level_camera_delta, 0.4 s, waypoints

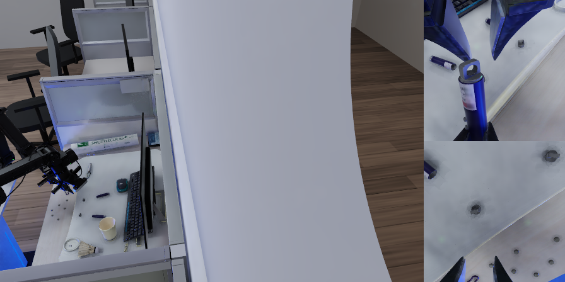R -654 1175 1169, 18 98 6, -49 14 -86, 23. L -715 1182 1216, 75 43 -50, -61 17 -77, 11. Camera 1305, 0 60 80, 100 0 0

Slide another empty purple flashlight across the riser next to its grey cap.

R546508512494448481501 L527505576545514528489
